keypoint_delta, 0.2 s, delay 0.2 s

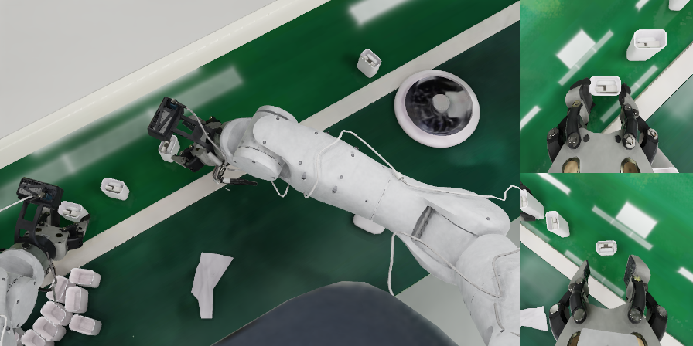R -146 965 383, -65 70 28, 39 0 92, 64. L -362 1019 253, 17 71 69, 97 1 -24, 46. Camera 1035, 0 95 32, 100 0 0

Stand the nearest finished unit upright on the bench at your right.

R492512504500502493502502502 L500498499517501496485501504
